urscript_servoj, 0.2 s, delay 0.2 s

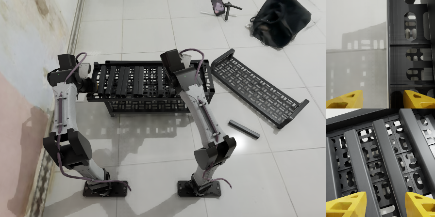R joints 24 98 115 -70 25 31, 403 -115 327, 68 -15 -72, -25 -97 -4, 34. L joints 14 98 102 -63 7 11, 413 302 246, 52 1 -85, 3 -100 0, 35. Camera -117 -35 940, 51 -1 -86, 0 -100 2
servoj([0.4184, 1.7065, 2.0134, -1.2196, 0.4321, 0.5471]) # right
rq_move(163) # right
servoj([0.2493, 1.7105, 1.7771, -1.0983, 0.1247, 0.1856]) # left
rq_move(161) # left

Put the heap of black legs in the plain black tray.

servoj([0.3183, 1.5959, 1.9062, -1.2481, 0.5121, 0.7085]) # right
rq_move(147) # right
rq_move(164) # left
